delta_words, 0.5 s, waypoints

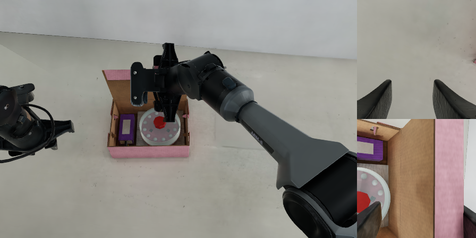R -48 542 414, -37 79 49, 0 -53 85, 69. L -292 569 272, -5 99 14, 96 1 27, 39. Camera 713, 0 86 51, 100 0 0

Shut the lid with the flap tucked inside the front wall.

R left 5 down 28 near 72 tipnear 7 ccw 1 close 14 L right 0 tipaway 0 open 1
